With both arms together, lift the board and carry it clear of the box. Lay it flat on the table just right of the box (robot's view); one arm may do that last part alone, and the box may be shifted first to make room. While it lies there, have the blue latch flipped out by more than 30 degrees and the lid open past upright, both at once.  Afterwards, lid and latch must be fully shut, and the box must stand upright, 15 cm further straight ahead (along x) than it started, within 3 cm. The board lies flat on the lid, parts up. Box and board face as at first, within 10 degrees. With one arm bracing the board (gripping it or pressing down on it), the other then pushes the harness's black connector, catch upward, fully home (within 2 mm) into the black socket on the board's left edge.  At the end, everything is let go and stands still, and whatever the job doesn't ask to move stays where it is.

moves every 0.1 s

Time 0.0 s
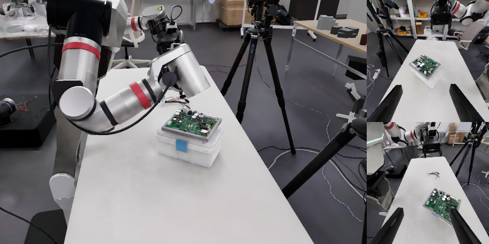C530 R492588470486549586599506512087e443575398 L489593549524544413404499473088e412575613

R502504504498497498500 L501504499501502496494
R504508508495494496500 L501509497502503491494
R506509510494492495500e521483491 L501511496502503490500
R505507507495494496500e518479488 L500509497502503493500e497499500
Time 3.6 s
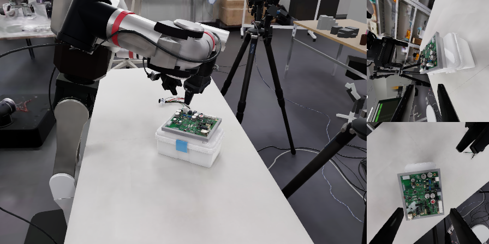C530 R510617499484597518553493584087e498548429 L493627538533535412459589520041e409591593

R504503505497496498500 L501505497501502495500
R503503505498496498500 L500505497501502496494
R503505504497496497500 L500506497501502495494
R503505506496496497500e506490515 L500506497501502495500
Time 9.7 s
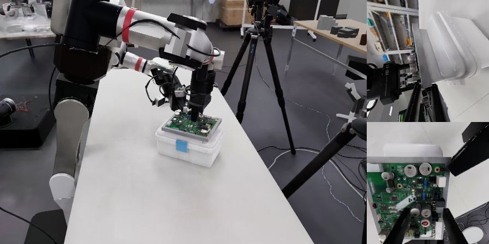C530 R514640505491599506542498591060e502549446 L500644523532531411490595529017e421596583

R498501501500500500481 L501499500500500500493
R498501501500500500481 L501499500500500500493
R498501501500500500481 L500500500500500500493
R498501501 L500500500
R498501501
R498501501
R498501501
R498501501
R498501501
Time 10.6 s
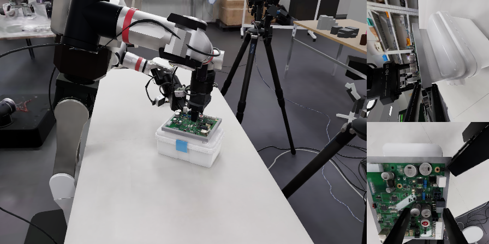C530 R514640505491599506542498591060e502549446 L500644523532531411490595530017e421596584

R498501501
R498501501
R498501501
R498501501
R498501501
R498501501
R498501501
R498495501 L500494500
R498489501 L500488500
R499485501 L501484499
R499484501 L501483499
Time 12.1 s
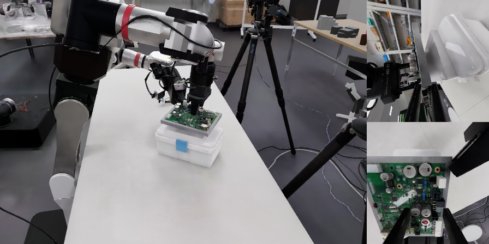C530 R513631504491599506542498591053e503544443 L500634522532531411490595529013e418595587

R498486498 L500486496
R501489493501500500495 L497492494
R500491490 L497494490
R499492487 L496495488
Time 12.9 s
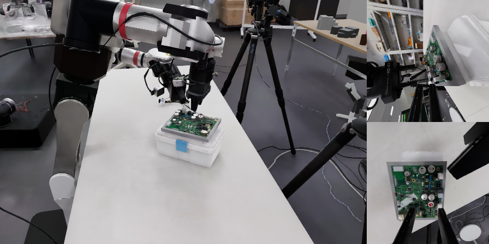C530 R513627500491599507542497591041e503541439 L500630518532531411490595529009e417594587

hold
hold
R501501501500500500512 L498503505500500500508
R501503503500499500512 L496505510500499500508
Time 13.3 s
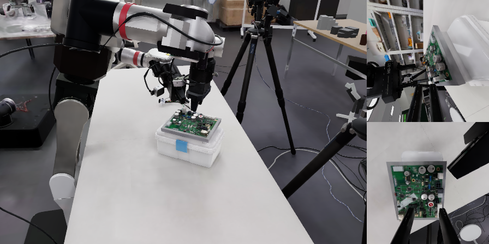C530 R513627501491599507542497591049e503541439 L499630519533531411491595529014e417594588

R500504504500499500508 L494507514500499500506
R500504504 L495505512
R500505503499500500514 L496505512500499501511
R500505504499499500514 L495506512500499501511
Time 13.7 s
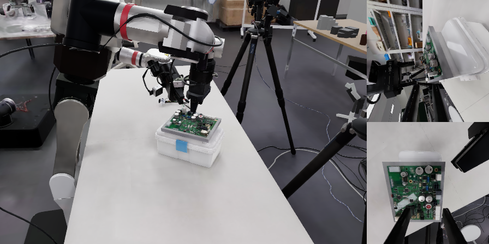C530 R513629502491599507541498591062e503542441 L498632524534531411490595529023e415594589

R500505504500499500508 L494508514501499500506
R500504502 L496505510
R499505501500500500509 L498508506
R500507502499500500509 L499512503
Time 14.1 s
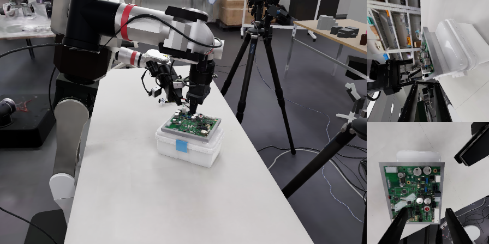C530 R513630503491599507541498591072e503543442 L496635527534532412490595530027e413593589

R500507501499500500505 L499513502
R500505501 L500508501
R500505500500499500505 L501507499
R499505500500499500505 L501507497
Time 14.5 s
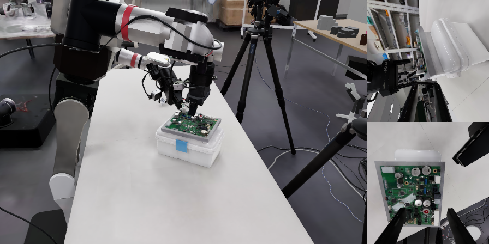C530 R513632504491599506540498592078e503545444 L496639528535532412490595530027e414594587

R499506499 L501508497
R500505500 L501507497
R500505500 L501506497
R500504500 L500505497
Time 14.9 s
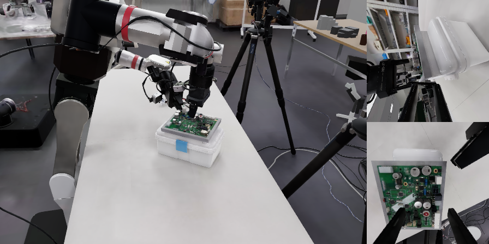C530 R513634504491599506540498592079e502545444 L497642527535532412490595530027e416595586

R499505500 L500503497
R500505500 L501501496
R500505500 L502501495
R500505500 L502502496
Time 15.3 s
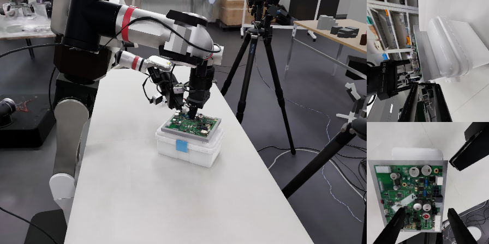C530 R513636504491599506540498592079e502546444 L497643525534531411490595530027e417595585

R499505500 L501502496
R500504499 L501501497
R500503500 L501501497
R500503500 L501501498
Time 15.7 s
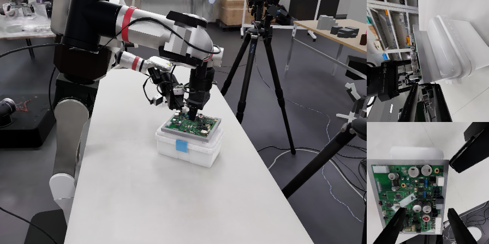C530 R513637504491599506540498592079e502547445 L498643524534531411490595530027e417596584

R499504500 L501501497
R500504499 L501501497
R500504500 L501501497
R500503500 L501502498
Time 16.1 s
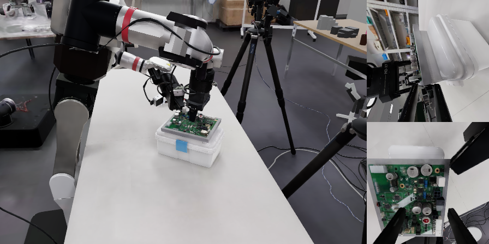C530 R513638504491599506540498592079e502548445 L498643523534531411490595530027e417596584

R499503500 L501502498
R500503500 L501501497
R500504500 L501501497
R500504500 L501501497
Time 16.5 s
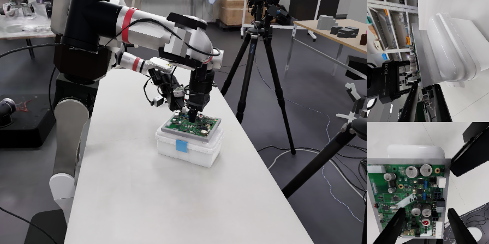C530 R513639504491599506540498592079e502549445 L498644522535531412490595530027e418596583

R499504500 L501501497
R499502500 L500500497
R500501500500500500461 L499500498499500500481
R500501500500500500461 L499500498499500500481
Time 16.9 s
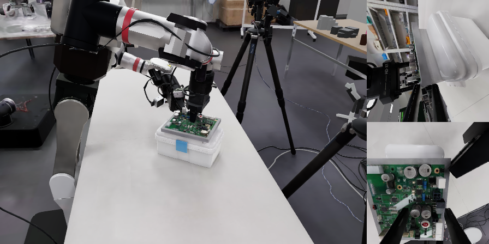C530 R513640504491599506540498592064e502549445 L499644522535531412490595529015e418596583

R500501500500500500474 L499500499500500500489e502499504
R500501500500500500481 L498502499e502498505
R500501500500500500480 L498502499
R500501500500500500480 L498502499
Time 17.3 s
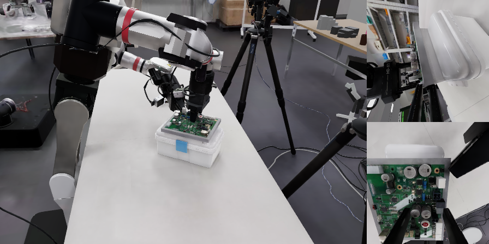C530 R513640504491599506540498592060e502549445 L499643522535531412490595529010e418596584

L498503499
L498503499
L498502499
L498502499
L498503499
L498503499
L498502499
L498502499
L498503499
L498503499
L498503499
L498502499
L498502499
L498502500500501501507
L498502501500501501507
L497502501500500501516
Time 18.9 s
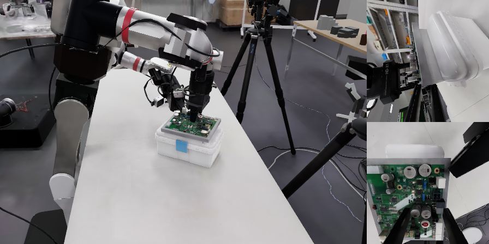C530 R513640504491599506540498592060e502549446 L499644522535531412490595530018e419596584

L498500501500500500512
R500501502 L498499503497501499510
R501501504 L499499505495501498505
R502500504500501500490 L500499504495500498500
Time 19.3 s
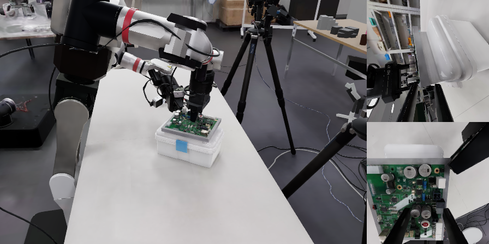C530 R513640504491599506541499591060e502549446 L497644523534528410491596526030e419596584

R502500504 L500498504495500497500
R501501504 L500498504495500497500
R501501504 L501499504495500498500
R501500504 L501498503495500498500
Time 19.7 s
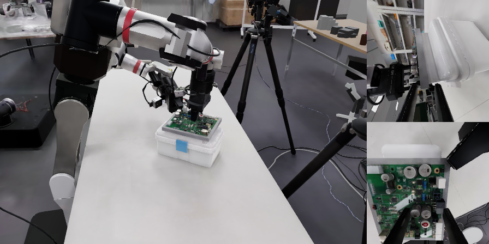C530 R514640506491599506541499591060e502549447 L497644524534520408495598520030e420596582

R501500504501501500490 L501498504496500498500
R501500503 L501498503
R501500503 L501498502497499499500
R501501504 L501498502496500499500
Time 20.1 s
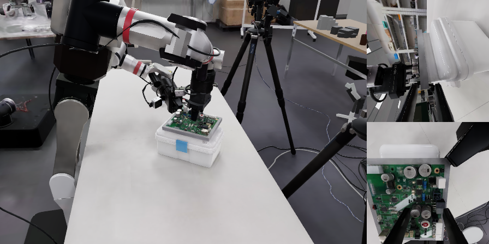C530 R514640506491599506542498591060e502550448 L496644525534516407496599516030e422597581

R501501504 L501498503496500498500e507498503
R501500504 L502498503496500498500e507498504
R501500504 L500500504497500499500
R501500504 L500499503
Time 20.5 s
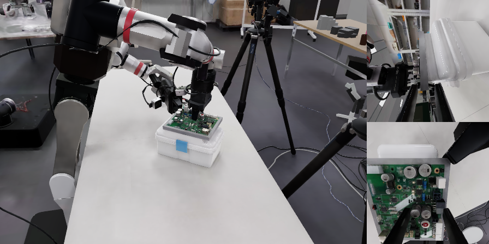C530 R515640507491599506542498591060e502550449 L496645526534512407498599512030e424596582

R500501503 L502498501
L503498499
L503498498
L502498499
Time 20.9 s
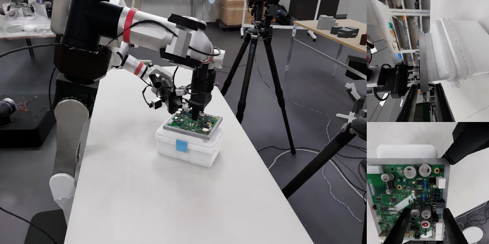C530 R515640507491599506542498591060e502550449 L496645525534511407498599511030e424596582

L502498500499500499479
L502498500499500499479e503498504
L502498500499499499488e502498505
L501500501500499500494
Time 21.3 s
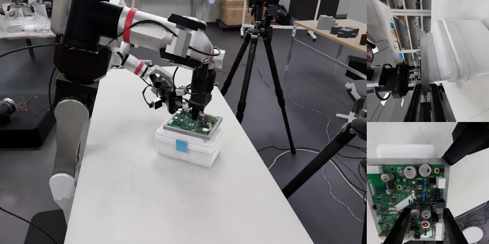C530 R515640507491599506542498591060e502550449 L496644525534510406499600510016e425596582

L501500501500500500494
L502500501500500500494
hold
hold
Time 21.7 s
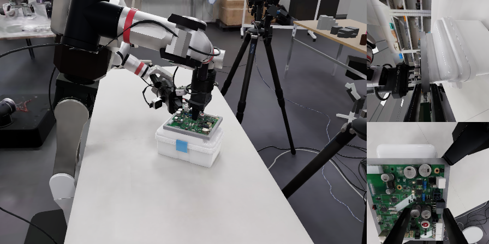C530 R515640507491599506542498591060e502550449 L496644525534510406499600510016e425596583

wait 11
R499495501 L501494501
R499489501 L501488501
R499486501 L501485500
R500484501 L501484500
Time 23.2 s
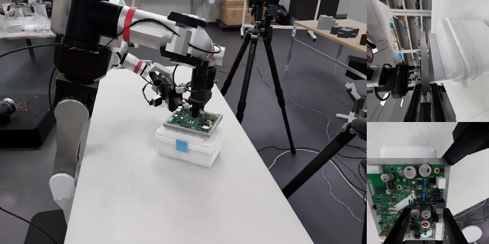C530 R515637508491599507542498591060e502548448 L496640525534511407498599511016e422595584

R499484501 L501483500
R499483501 L501483500
R499484501 L500483500
R499486501 L500486500
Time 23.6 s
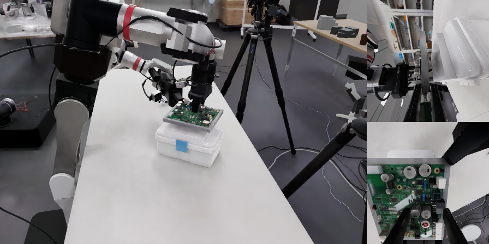C530 R515631508491599507542498591060e503544447 L496635525534511407498599511016e419594587

R498487499 L500486498
R498485496 L500485495
R498484495 L499484494
R498486496 L499486495
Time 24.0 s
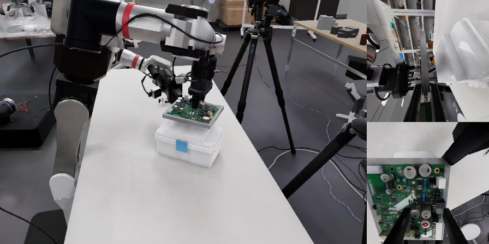C530 R515626506491599507542498591060e503541444 L496630523534511407498599511016e417594588

R497490493 L498490491
R496493488 L497493487
R496494486 L497494485
R496495487 L497495485
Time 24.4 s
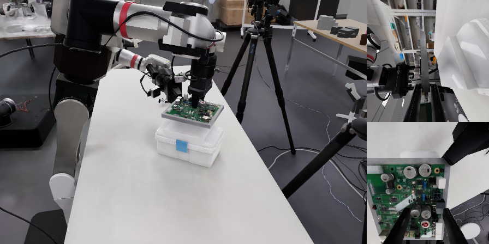C530 R514623501492599507542498591060e503539439 L496627519534510407499599511016e415594588

R495496488 L497495487
R495497487 L496497486
R495498487 L497498485
R495499486 L497499485
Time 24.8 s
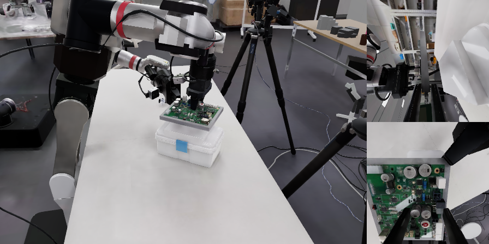C530 R513622496491599506542498591060e502538434 L494626513534510407499599511016e415595586

R495499486 L497499485
R495500486 L496499485
R495500487 L497499485
R496499489 L497499488
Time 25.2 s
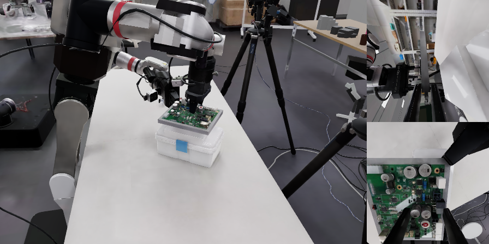C530 R512623490491599506542498591060e500537429 L493626507534511407499599511016e414596584

R496499489 L497499488
R496499488 L497499486
R495499486 L497499485
R495499486 L497499485
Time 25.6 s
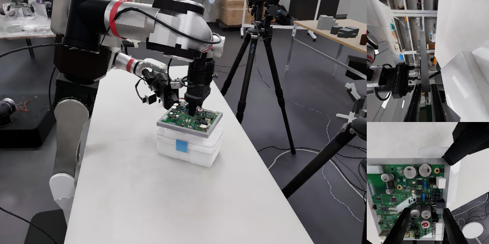C530 R511622484491599506542498591060e499535424 L492626502534510406499599511016e414596582

R495499486 L496499485
R495499486 L496499485
R496500490 L497499488
R496500490 L497499488
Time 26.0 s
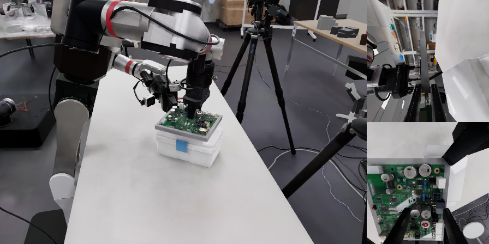C530 R510622479491599506542498591060e497534420 L491626497534511407499599511016e414597579

R495499487 L497499487
R495499486 L496499485
R495499486 L496499485
R495499487 L496499486e504500501
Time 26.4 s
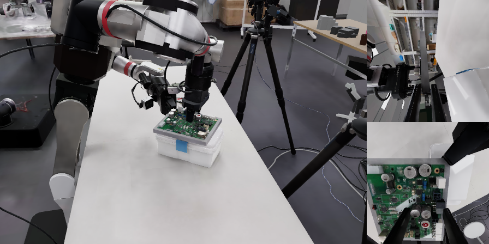C530 R509622474491599506542498591060e494533415 L490626491534510407499599511016e414598577

R495500488 L497499487e505500503
R496500490 L497499488
R497499494 L498499493
R497499494 L498499493
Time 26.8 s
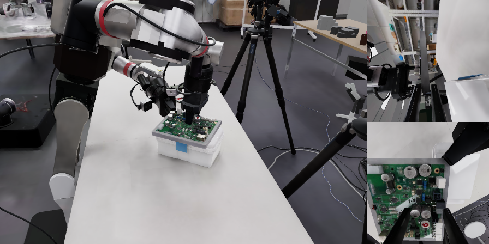C530 R508622470492599507542498591060e492532412 L489626487534510407499599511016e415598577

R496499493 L498499492
R496500492 L497499491
R496500493 L498499492
R496500493 L498499492e506499504
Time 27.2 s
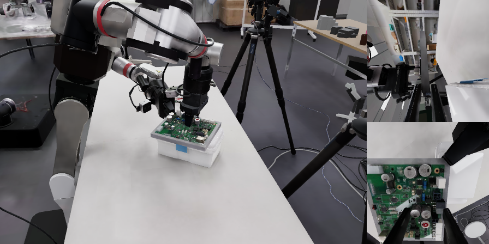C530 R507622467492599507542498591060e491531410 L489626484534510407499599511016e415598575

R497499494 L498499493e507499505
R497499495 L498499494
R496500496e496503495 L498499494
R496500496e497504495 L498500495
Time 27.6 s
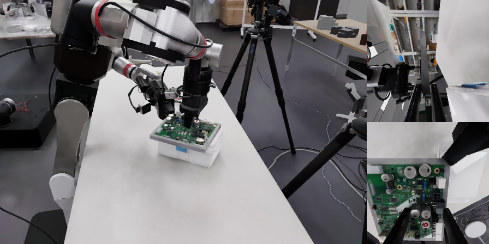C530 R507622465492599507542498591060e489531408 L488626482534510407499599511016e416598576

R497499496 L498499495
R497499497 L499499496
R497499497 L499499496e505499505
R497499497 L499499496e506499506
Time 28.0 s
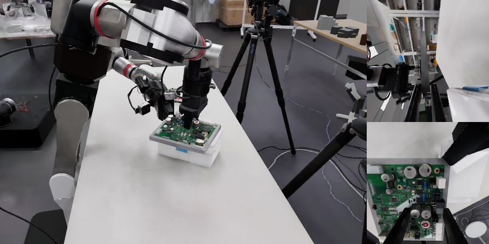C530 R507622463492599506542498591060e488531407 L488626481534510407499599510016e417598576

R497499498 L498499497
R497500498 L498499497
R497500498 L498499497
R497499498 L499499497
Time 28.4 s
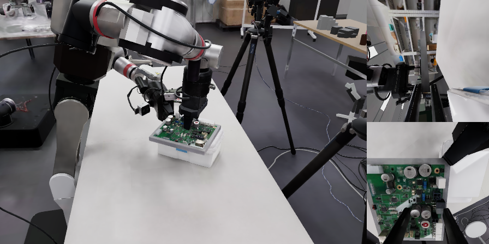C530 R507622462492599507542497591060e488531406 L488626480534510407499599511016e418598576

R497499498 L499499497
R497500498 L498499496
R497500497 L498500496
R497499497 L498499496e506499504
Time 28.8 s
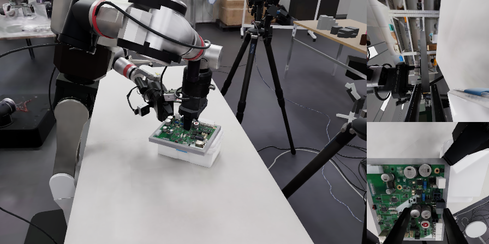C530 R507622461492599507542498591060e487531406 L488626479534510407499599511016e418598576

R497499498 L498499497e506499505
R497500499 L498500498
R497500500
R497499500
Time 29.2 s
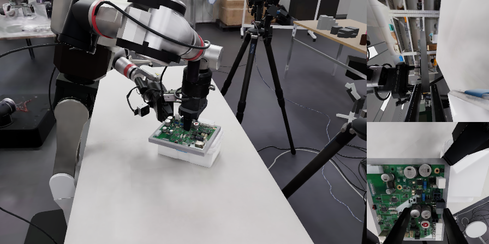C530 R506622461492599507542498591060e487530405 L488626478534510407499599511016e419598576

R498499500
R498499501
R498500501
hold
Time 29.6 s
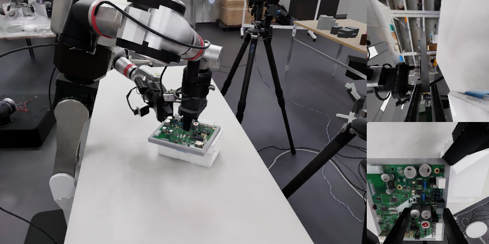C530 R506622460491599506542498591060e487530405 L487626478534510406499599510016e419598576

hold
L500500500500500500514
L500500500500500500507
hold
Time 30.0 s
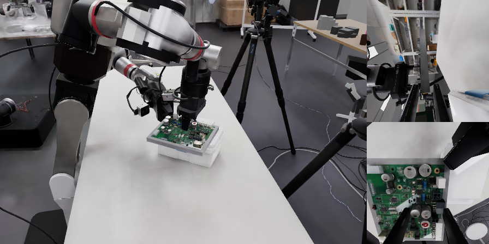C530 R505622461490599507542498591060e487530405 L488626478534510407499599510024e420598577

R503500499
R503500499
R502500499
hold
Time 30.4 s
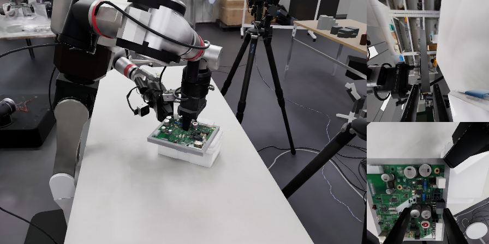C530 R505622461491599507542498591060e487530405 L488626478534510407499599510024e419598577

R500500499 L498499506500500500508
R499500498 L496498511500500500508
R499500498 L496499512500500500505
R499505497499501500490 L496498510
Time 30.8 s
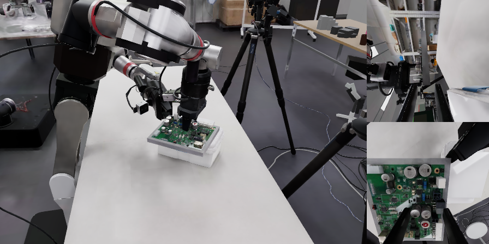C530 R505623460491599506542498591060e486531405 L486626481534510406499599510030e418597579

R499511496 L496498511
R497514495 L496497511
R497514495 L496497511
R498512496 L496497509
